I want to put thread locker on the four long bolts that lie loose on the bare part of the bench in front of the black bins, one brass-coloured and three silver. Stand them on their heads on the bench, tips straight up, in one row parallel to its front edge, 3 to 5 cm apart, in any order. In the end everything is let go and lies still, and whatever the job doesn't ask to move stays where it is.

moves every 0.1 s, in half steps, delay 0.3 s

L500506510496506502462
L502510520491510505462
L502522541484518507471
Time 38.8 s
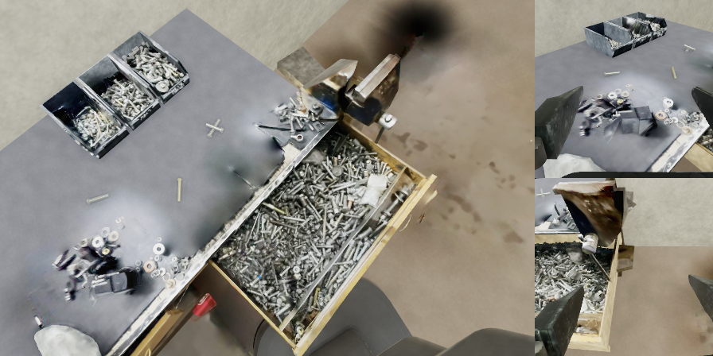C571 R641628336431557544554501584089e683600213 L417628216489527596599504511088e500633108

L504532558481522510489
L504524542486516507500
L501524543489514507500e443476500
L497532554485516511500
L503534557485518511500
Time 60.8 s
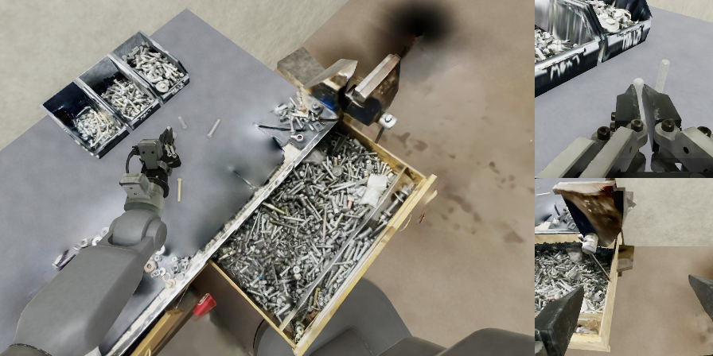C571 R641628336431557544554501584089e683600213 L438674344500530595600500500008e424589206

hold
hold
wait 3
L501500498500500500515
L501500498500500500515
L500500500500500500512
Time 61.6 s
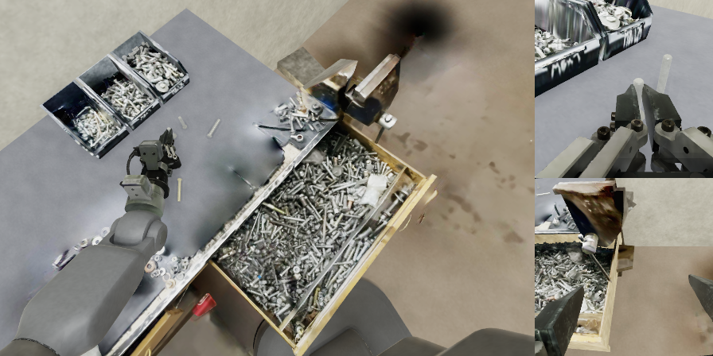C571 R641628336431557544554501584089e683600213 L437675344500530595600500500008e425589207

hold
L501494493e499484504
L500488484e497478497
L502480476
L500476466
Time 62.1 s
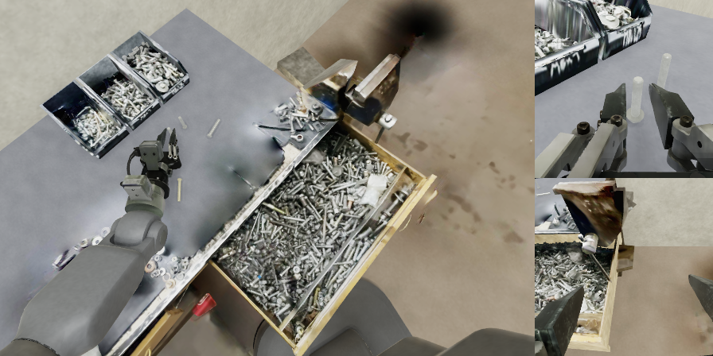C571 R641628336431557544554501584089e683600213 L437675343499530595600500500021e424588206

L499474463
L504474464
L509474471496502502515
L513476475492502504515
L528484497482506509510
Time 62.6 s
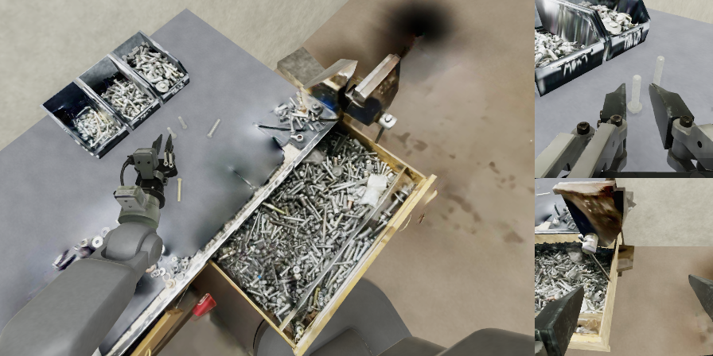C571 R641628336431557544554501584089e683600213 L437669335499530595600501500021e422581202

L541498516473512511500
L555500537474514512500
L555504543477512512500
L544508534482508509500
L540506536482510509500
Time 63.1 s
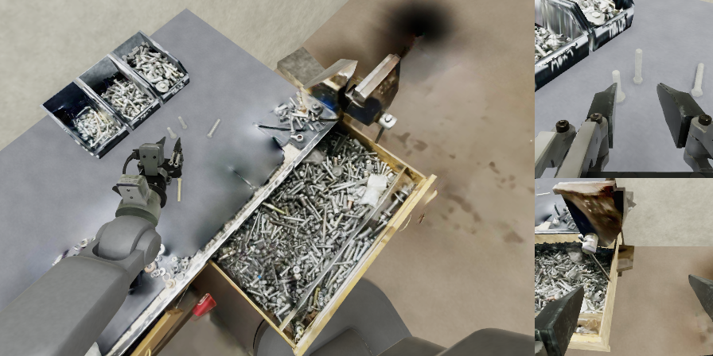C571 R641628336431557544554501584089e683600213 L445668336503547588599508493035e423573204

L545514540475512511500
L536502535484510510500
L530500533485510509500e525492542
L528514526477510509500e529494547
L530504530484510507500
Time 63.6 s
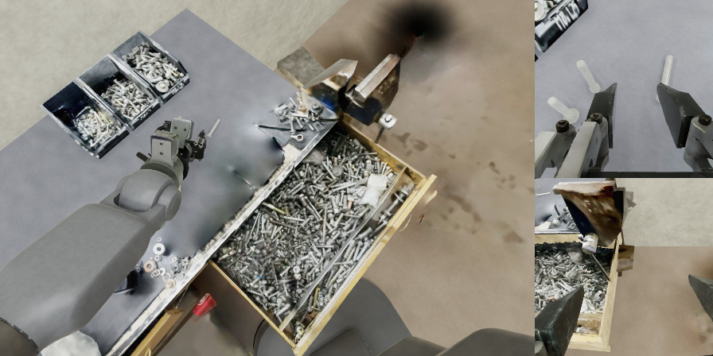C571 R641628336431557544554501584089e683600213 L458672344506563577597514481035e430568218

L518504525488510505500
L509512518485510506500
L509510518485508506500
L503506515488506505500
L498502509495502503500
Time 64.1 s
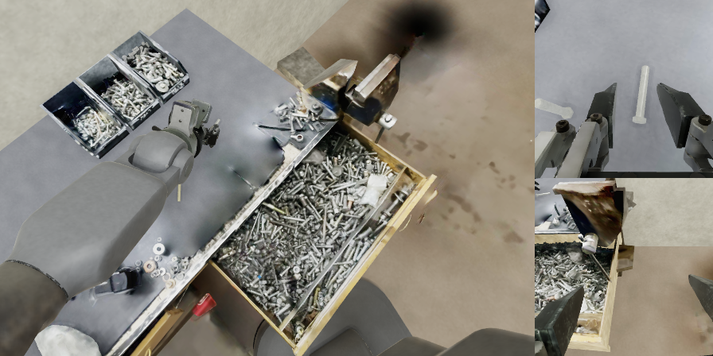C571 R641628336431557544554501584089e683600213 L465676348510576564594515468035e436566228

L498502506495504503500
L502506504491506505500
L502504510491506505500
L502504510489506504500
L498504506492504504500
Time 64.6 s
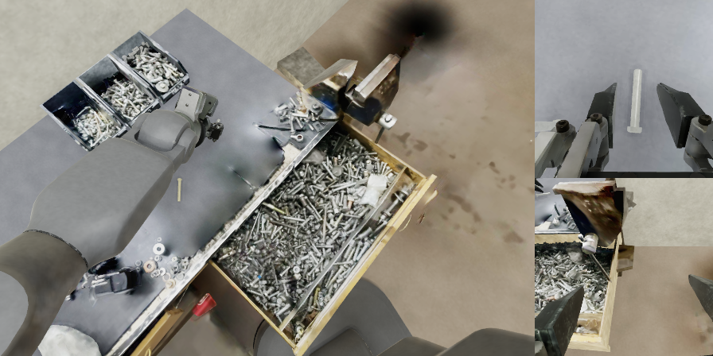C571 R641628336431557544554501584089e683600213 L466678350510582557591515462035e442566234

L495502506496502502500
L496506502496502502500
L496504502
hold
hold
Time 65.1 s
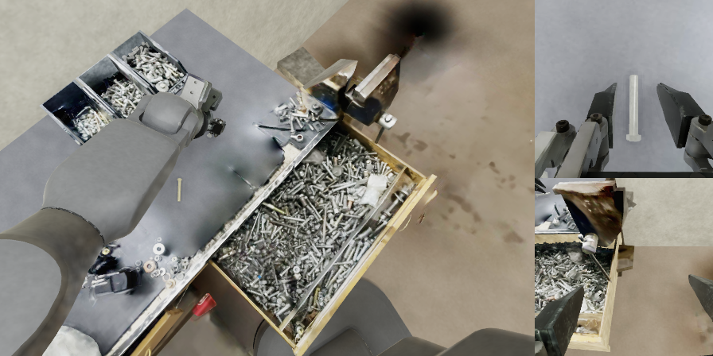C571 R641628336431557544554501584089e683600213 L467679352510585551589515458035e446565238

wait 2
L498508499500500500493
L497514500500500500493
L499516502500502500487
L497512503500502500490
L499508504500500500489
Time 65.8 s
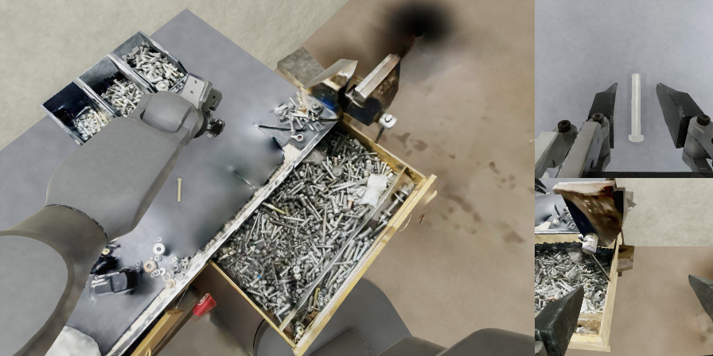C571 R641628336431557544554501584089e683600213 L467681351510586551589515457030e446566239

L500508503500500500493
L502506501500500500494
L499506502
L500506503
L500506503e494514498
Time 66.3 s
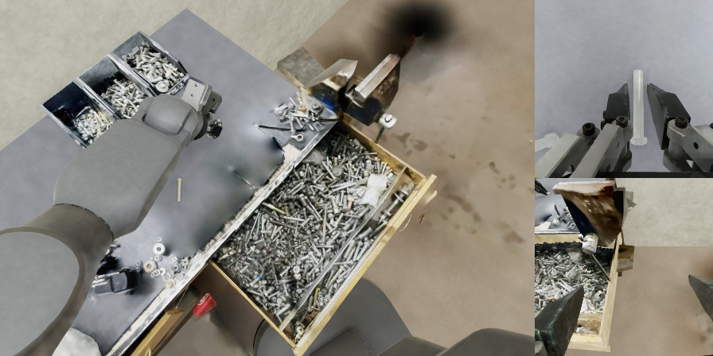C571 R641628336431557544554501584089e683600213 L466683352510586550589514457016e447568240

L503506500500500500491e494514495
L503506497500500497491
L501498496500500500495
L500490497
L503478500
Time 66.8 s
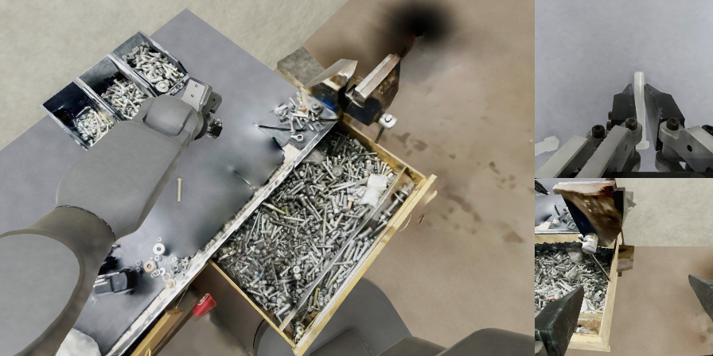C571 R641628336431557544554501584089e683600213 L466684352511585551589515457008e446570239

L502464501
L502472504
L505486504
L504498501
L504498501
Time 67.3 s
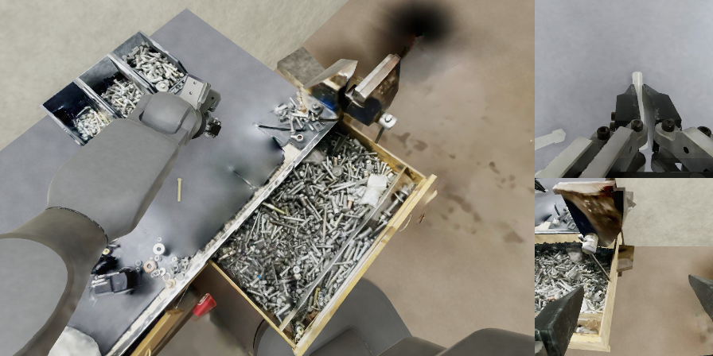C571 R641628336431557544554501584089e683600213 L465679352510586551589515457008e445568238

L504496501
L503496503
L502498501
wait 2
L497496497501504493500
L492494494500508487500
L466490482500512482500
L453490472501516477500
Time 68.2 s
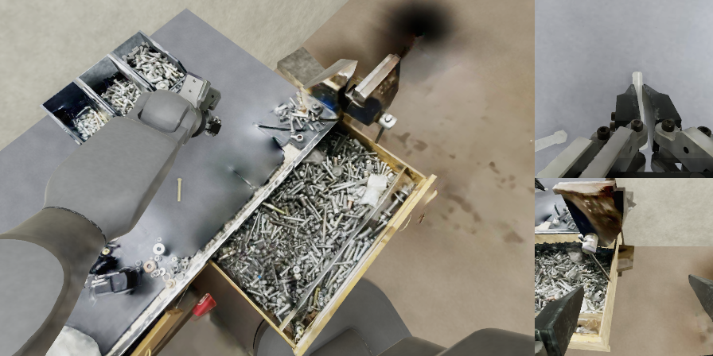C571 R641628336431557544554501584089e683600213 L467679351513585550588512455008e444567237

L433494462501514483500
L432498457500512487500
L450498464500510490500
L448500462502510494500
L446502455501512496500
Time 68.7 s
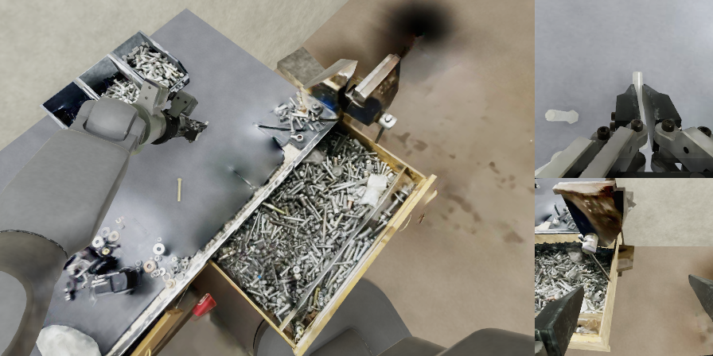C571 R641628336431557544554501584089e683600213 L458676344535581547582498443008e439569231

L439504452498510496500
L437504453500510497500
L439506452501510498500e480518473
L437508448500510500500e480520473
L460504467500506500500
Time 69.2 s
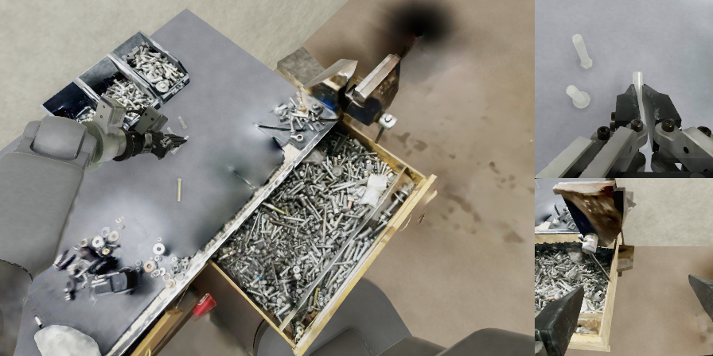C571 R641628336431557544554501584089e683600213 L446675333545578543575494434008e434572226

L460504470500508503500
L455508457500512503500
L437512448499510504500
L458510466497506503500
L465514471498508506500
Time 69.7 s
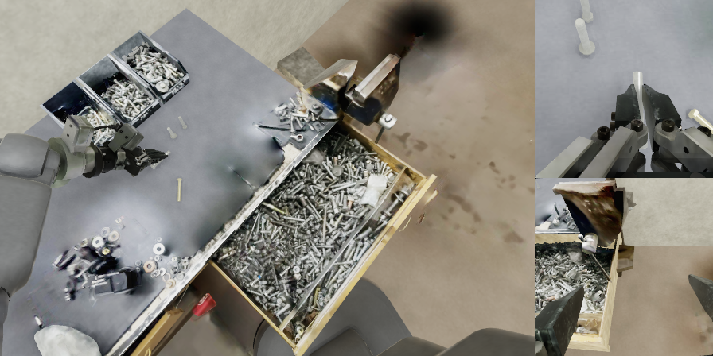C571 R641628336431557544554501584089e683600213 L434676322548578539568495427008e431575221

L459520458498514509500
L455522457498510509500
L457522461497510513500
L462524464494514516500
L478514477497510510500
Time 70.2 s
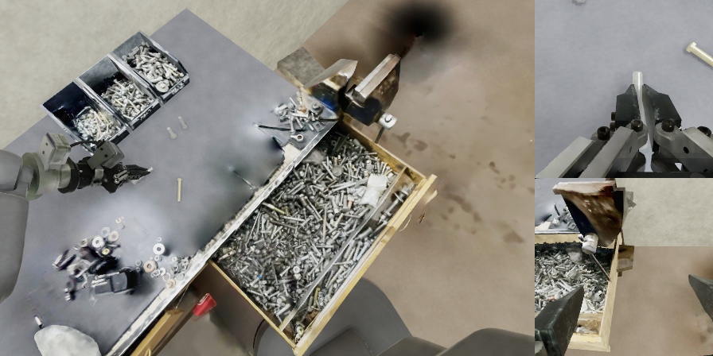C571 R641628336431557544554501584089e683600213 L423679313547581534561497421008e430577220

L486510489498506506500
L489514488498506506500
L492514491
L495510493
L498506496500500500515
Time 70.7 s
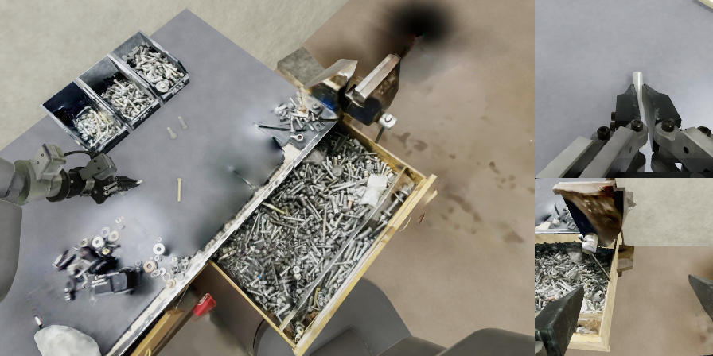C571 R641628336431557544554501584089e683600213 L418682307542586528555500416008e430577220

L498504496500500500515
L498504496500500500512
L500502497
L500492497
L500480497499500502500
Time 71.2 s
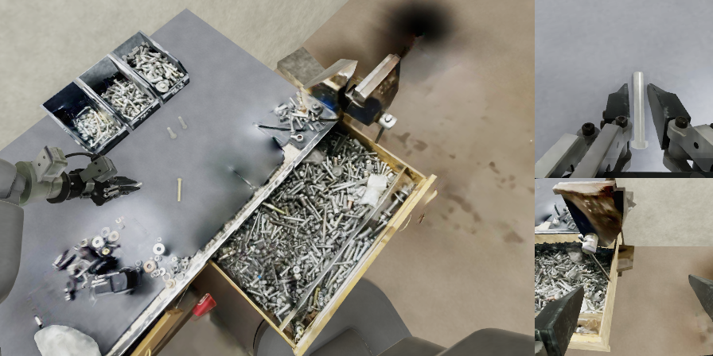C571 R641628336431557544554501584089e683600213 L417683307542586528554501416021e430576220

L498470499493502512500
L497468500488504521500
L505478504483506527500
L504494501480506530500
L506502499480506533514
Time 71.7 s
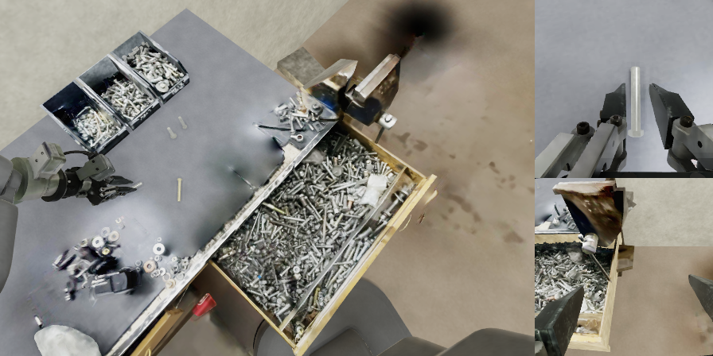C571 R641628336431557544554501584089e683600213 L416679306535591523554501416021e431571221

L504504498480504533514
L504502498480502533511
L501502498480502533500
L501502498479500532500
L500502500480498533500e541504544
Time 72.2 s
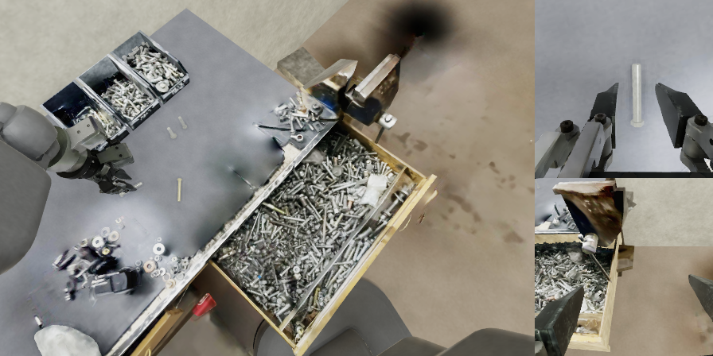C571 R641628336431557544554501584089e683600213 L416679306507600505551501414034e439561230

L497502500480496533500e541514542
L507504501481496529500
L507502504487498523500
L497500500490498515500
L491500498496498507500
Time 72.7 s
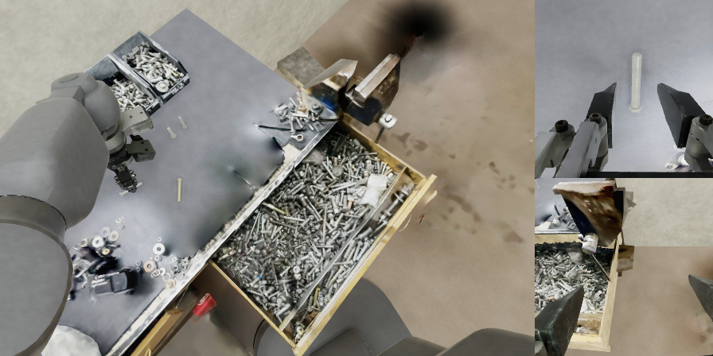C571 R641628336431557544554501584089e683600213 L416680306477596486553500415035e450560241

L496500502
hold
hold
hold
L499504502500500500492
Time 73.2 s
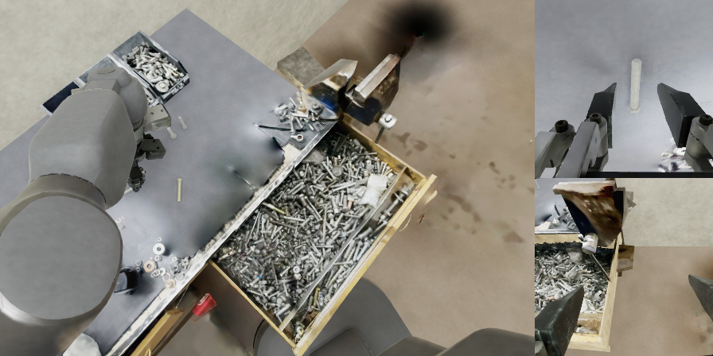C571 R641628336431557544554501584089e683600213 L416680306471594482554501416035e455562245

L499512502500500500492
L502516501500500500486
L503514503500502500490
L503510503500502500490
L502510501500500500494e490518497
L502508501500500500494e488518495
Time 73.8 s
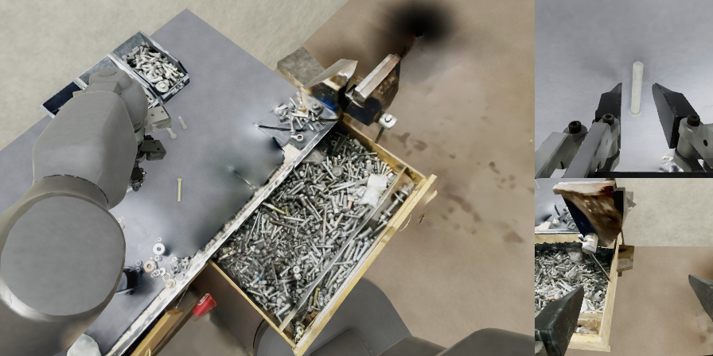C571 R641628336431557544554501584089e683600213 L416682306471594482554501416022e455564245

L506510502
L503508503
L502508501
L502504501500502500491
L503504500498502499491
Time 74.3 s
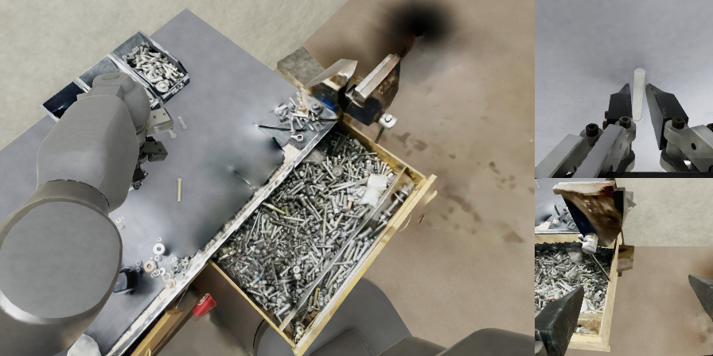C571 R641628336431557544554501584089e683600213 L416684306471594482554501416015e453566245

L506498499498500499494e491506495
L504490501e489502491
L506480502
L503468503
L500476503
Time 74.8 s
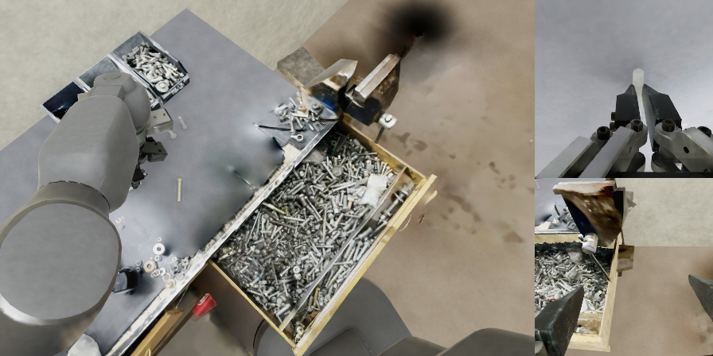C571 R641628336431557544554501584089e683600213 L416683306471594482554500416008e453567245

L500492503
hold
hold
hold
L505498504507498495500
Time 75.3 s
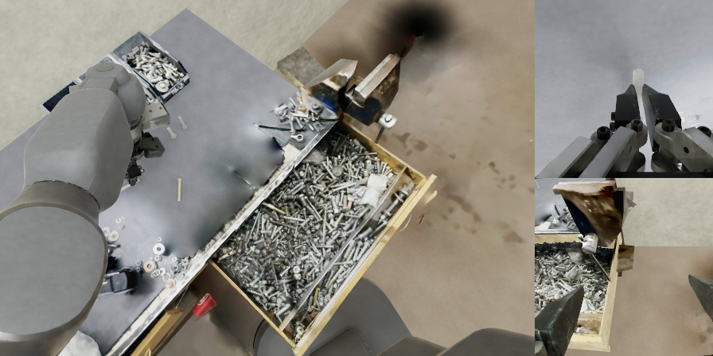C571 R641628336431557544554501584089e683600213 L416679306471594482554500416008e451564242

L505496509512496489500
L504486517518492481500
L508480528525490476500
L510478535528488476500
L515478538528486476500
L518478538526486475500
L515478538528486476500
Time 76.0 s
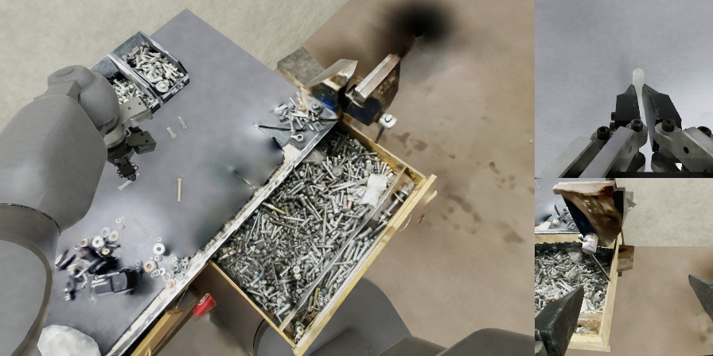C571 R641628336431557544554501584089e683600213 L417676311488599497561505421008e443563235

L513480537528486476500
L519484534526486475500
L519488534528486476500
L519488534529486477500
L521492531528486476500
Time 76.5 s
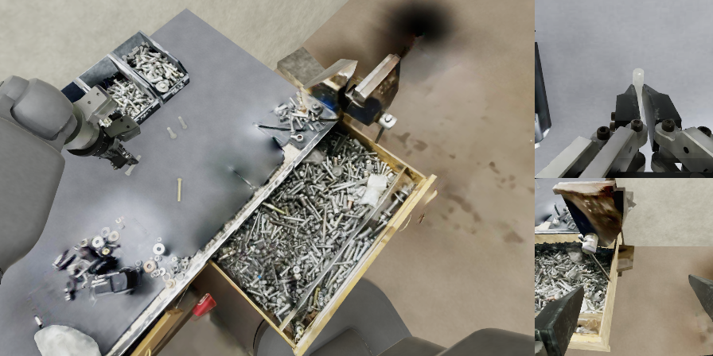C571 R641628336431557544554501584089e683600213 L421671321508597522573509432008e434564224

L523492532528486476500
L523496529528486476500
L522496526530486476500
L521500522530488476500
L520504517529490477500
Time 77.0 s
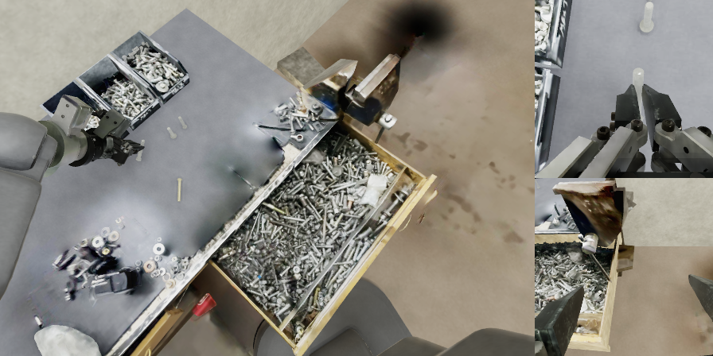C571 R641628336431557544554501584089e683600213 L425668329523585548583509445008e427571212

L518506515529490477500
L518508512532492477500
L516516508532494477500
L512522505528494479500
L504518501517496488500
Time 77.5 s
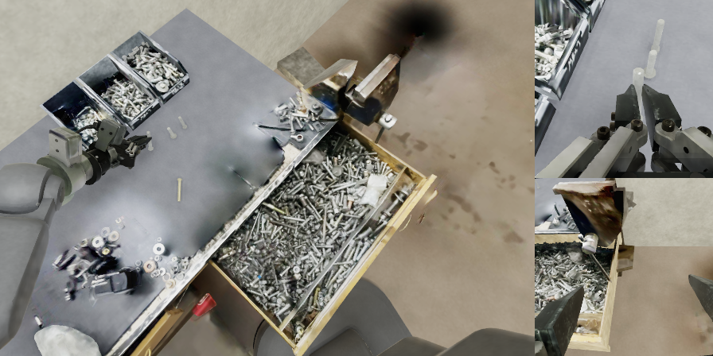C571 R641628336431557544554501584089e683600213 L429668335532561572590505456008e422582203

L500512500516496490500e503512505
L499504504520498488500e505512512
L500522497515500491500
L497518497509498495500
L500512500508498496500
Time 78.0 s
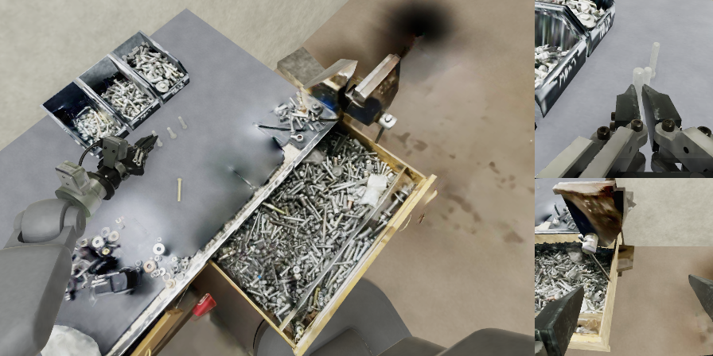C571 R641628336431557544554501584089e683600213 L431670336537539584591501459008e422591200

L502504504509500495500e507504519
L502506501505500497500e506494524
L497512497
L494502501
L499502502
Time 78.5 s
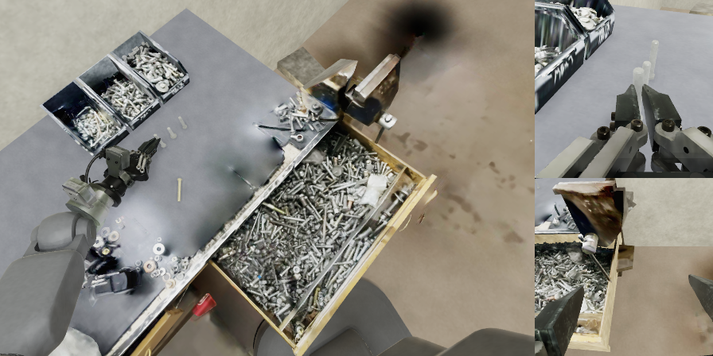C571 R641628336431557544554501584089e683600213 L432674336539531587591500459008e424594202

hold
hold
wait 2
L501502498500500500515
L501502498500500500515
L500500500500500500512
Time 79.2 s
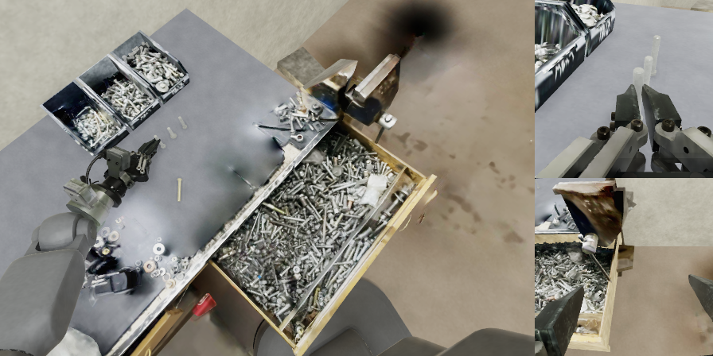C571 R641628336431557544554501584089e683600213 L431674336538531587592501460008e424593203

hold
L498494493e499480507
L495488488e496472502
L490482474
L487476466
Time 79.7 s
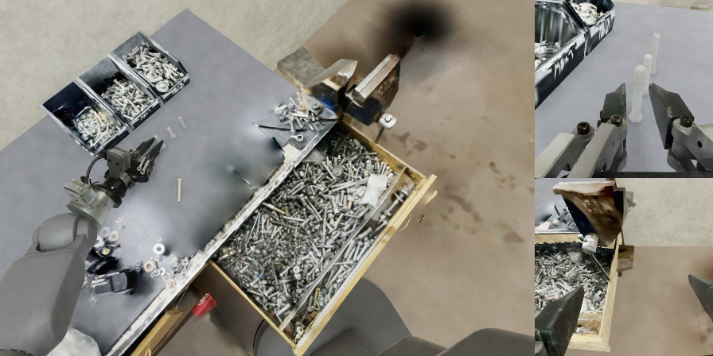C571 R641628336431557544554501584089e683600213 L431674335538531587592500460021e423592202

L496482458492492501500
L511492455483484502500
L539498447482484500514
L553506440483484502514
L548508451487488500511e495462462
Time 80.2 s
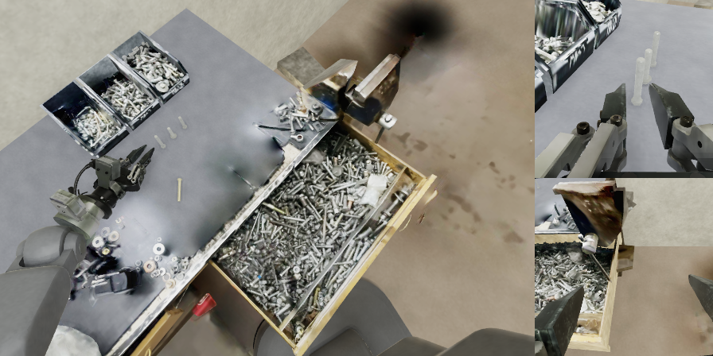C571 R641628336431557544554501584089e683600213 L428671327531537587594500467021e421584195

L550508453487488500500e497468466
L541510448485484503500
L545510449487486500500
L540510461487488500500
L528512469489488501500
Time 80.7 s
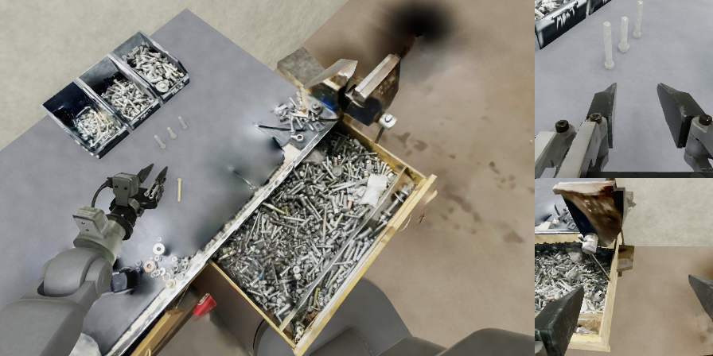C571 R641628336431557544554501584089e683600213 L436674313516550585598499483035e419574184

L523508475492488501500
L519510477492490501500
L514504486494494501500
L510504490494494501500
L506506489494492501500
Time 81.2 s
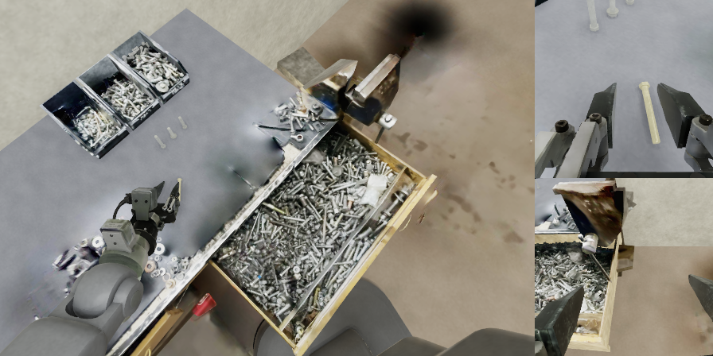C571 R641628336431557544554501584089e683600213 L442677306505558581600499494035e418572180

L510504490494494501500
L509504492494494501500
L508502494496494502500
L508502496496496502500
L507500498497496500500
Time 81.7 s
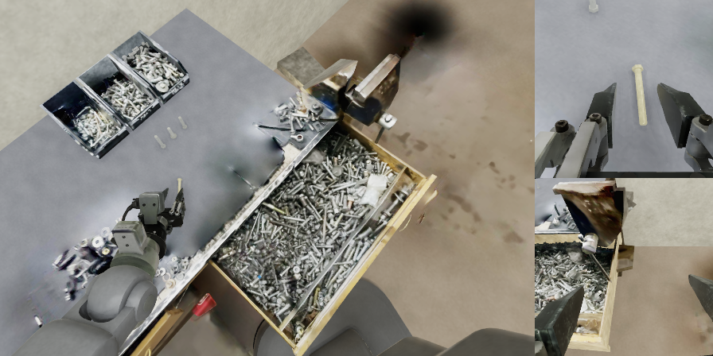C571 R641628336431557544554501584089e683600213 L444679303500562578600500501035e418571180

L504500501497496500500
L504500501
L504496501
hold
hold
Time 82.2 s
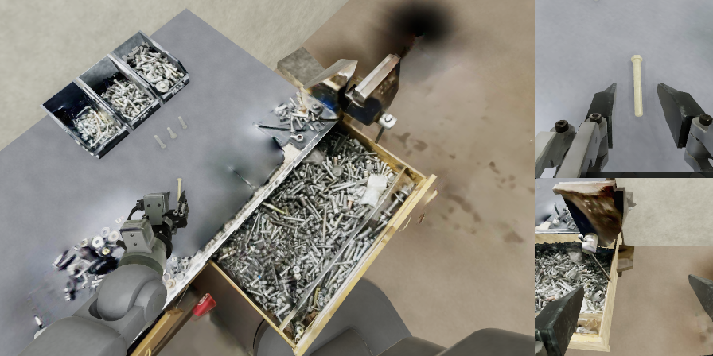C571 R641628336431557544554501584089e683600213 L445680302496565576600500505035e419571182

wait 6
L499506502500500500492
L497514500500500500492
L497518500500500500486
L498516499500500500490
L500512500500500500490
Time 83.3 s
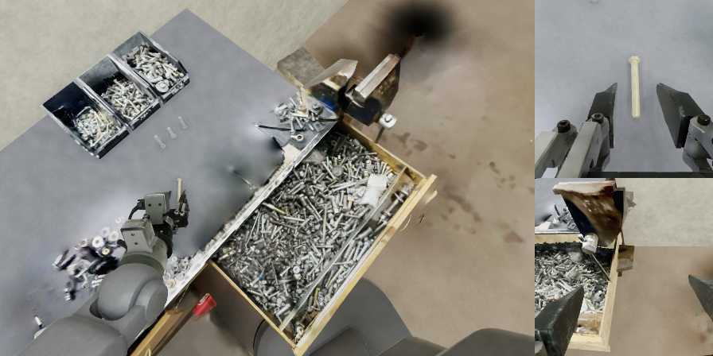C571 R641628336431557544554501584089e683600213 L445680302496564576600500505030e419571182

L501512498500500500494
L501510498500500500494
L500510500
L500508500
L498508499
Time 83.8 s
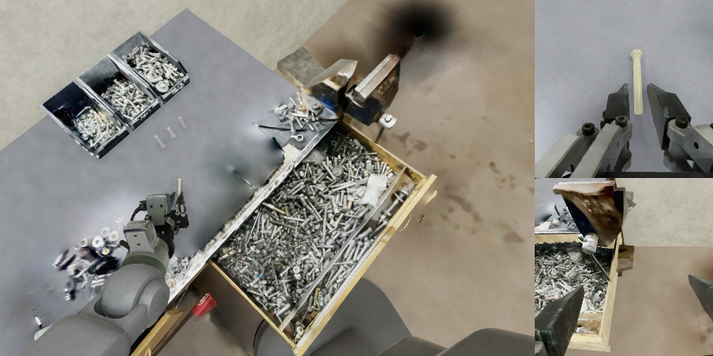C571 R641628336431557544554501584089e683600213 L445682302496564577600500505017e419573183

L498508499500500500491
L500506500500500500491
L501498498500500500495
L501490498
L501478498
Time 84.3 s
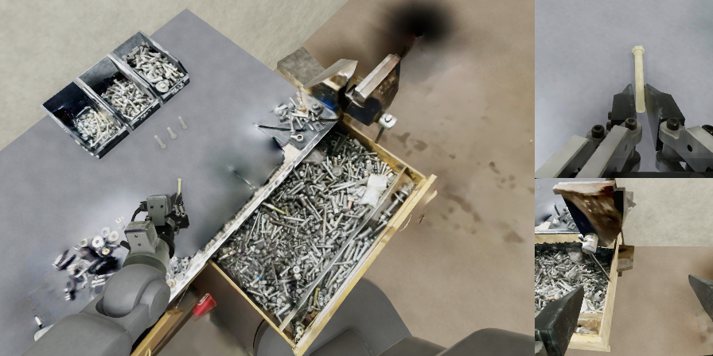C571 R641628336431557544554501584089e683600213 L444683302496564577600500505007e419573183

L500468500
L500478500
L502492501
hold
hold
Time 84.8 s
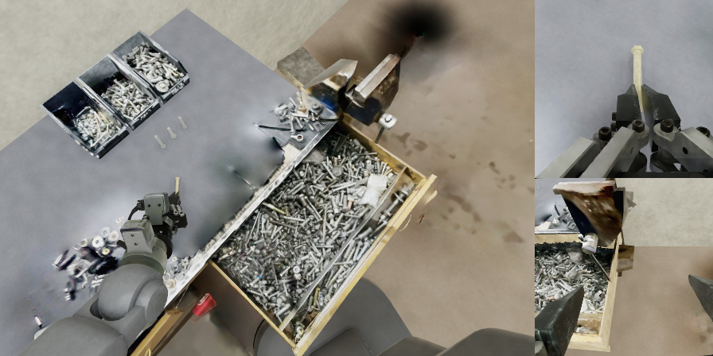C571 R641628336431557544554501584089e683600213 L444679302496564577600501505007e419571182

hold
L497498503499506507500
L494492508499510514500
L482482519497516523500
L473476527494520532500
L465470533495520535500
L465470536494520532500
